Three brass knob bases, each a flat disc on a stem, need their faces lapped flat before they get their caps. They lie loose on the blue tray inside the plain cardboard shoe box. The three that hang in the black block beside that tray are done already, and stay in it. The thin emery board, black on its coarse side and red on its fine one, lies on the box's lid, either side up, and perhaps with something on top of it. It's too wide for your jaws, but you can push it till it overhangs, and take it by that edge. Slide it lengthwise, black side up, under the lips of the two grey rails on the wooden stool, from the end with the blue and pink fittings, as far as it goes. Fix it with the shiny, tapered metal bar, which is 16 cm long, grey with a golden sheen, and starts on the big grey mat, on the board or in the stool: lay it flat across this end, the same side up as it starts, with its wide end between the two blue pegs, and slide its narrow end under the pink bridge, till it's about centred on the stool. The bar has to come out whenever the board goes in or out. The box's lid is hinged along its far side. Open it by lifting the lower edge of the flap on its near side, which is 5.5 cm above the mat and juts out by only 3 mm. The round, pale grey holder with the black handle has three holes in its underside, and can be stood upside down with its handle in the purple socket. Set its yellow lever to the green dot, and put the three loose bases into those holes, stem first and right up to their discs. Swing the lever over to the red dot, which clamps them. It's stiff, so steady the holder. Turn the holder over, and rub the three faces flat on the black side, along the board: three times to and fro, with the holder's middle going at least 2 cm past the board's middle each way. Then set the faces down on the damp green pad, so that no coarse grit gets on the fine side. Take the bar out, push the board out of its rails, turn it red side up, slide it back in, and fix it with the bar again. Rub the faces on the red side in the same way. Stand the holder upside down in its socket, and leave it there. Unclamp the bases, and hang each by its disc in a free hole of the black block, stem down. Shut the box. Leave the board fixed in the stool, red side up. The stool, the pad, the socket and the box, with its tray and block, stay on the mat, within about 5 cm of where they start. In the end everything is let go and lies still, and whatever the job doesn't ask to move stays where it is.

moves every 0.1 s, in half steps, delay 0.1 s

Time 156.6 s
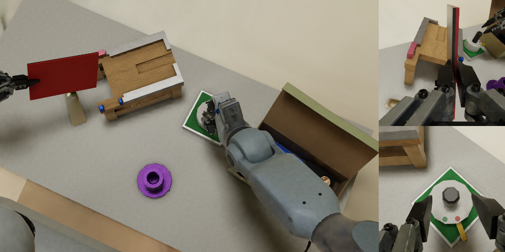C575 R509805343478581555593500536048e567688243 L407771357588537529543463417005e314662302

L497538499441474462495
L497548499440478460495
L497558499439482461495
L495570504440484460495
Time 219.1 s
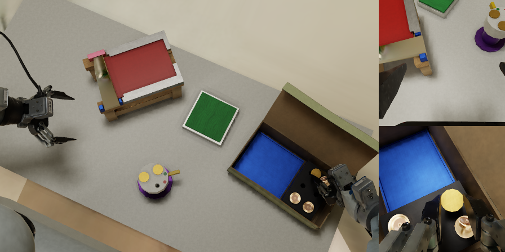C575 R577816302466578553585500553027e570689214 L430784334571570507510500401101e326654321

R494494510
R494494510
R495492512
R495492512
R496492511
R496492511
R495496512
R493500512
R493500512
R495496512
R496494511
R496494511
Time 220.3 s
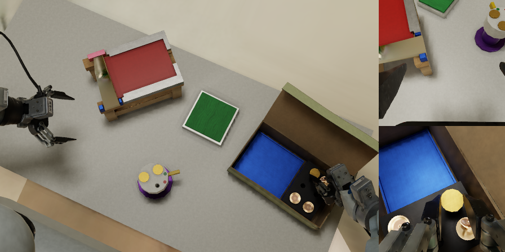C575 R577816302466578553584500554027e570689215 L430784334571570507510500401101e326654321

R496494511
R496494511
R495496509
R498498505
hold
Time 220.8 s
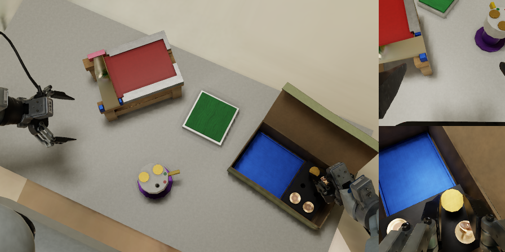C575 R576816303466577554584500554027e570689215 L430784334571570507510500401101e326654321

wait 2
R498504501
R497510499
R499512498
R502512499
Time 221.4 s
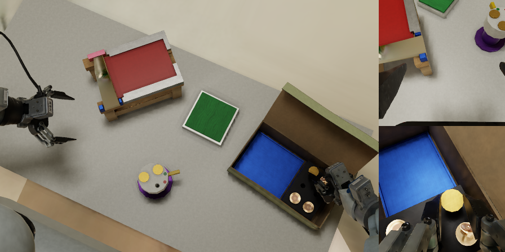C575 R576817304466577554584500554027e570690216 L430784334571570507510500401101e326654321

R502510499
R499510498
R499508498
R499508498
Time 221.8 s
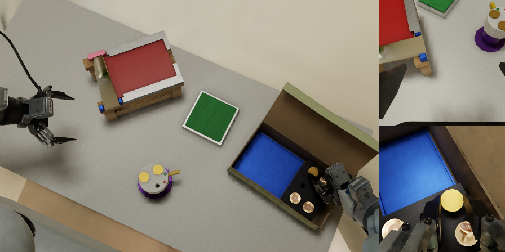C575 R576819304466577554584499554027e569692217 L430784334571570507510500401101e326654321

R497512499
R497514499
R499514498
R499514498
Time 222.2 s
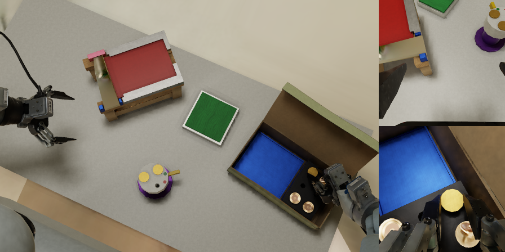C575 R576821304466577554584499554027e569693218 L430784334571570507510500401101e326654321

R497514499
R498514501
R498516501
R497512499
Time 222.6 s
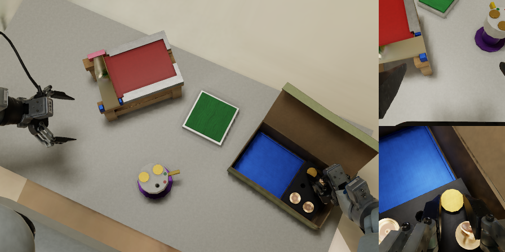C575 R577824304466577554584499554027e568695219 L430784334571570507510500401101e326654321

R497504499
hold
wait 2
R498500501500500500514
R498500501500500500509
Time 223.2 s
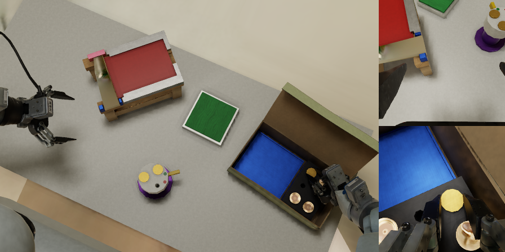C575 R577825304466577554584499554027e567696220 L430784334571570507510500401101e326654321

R497500499500500500507
R502502499
R501502497
hold
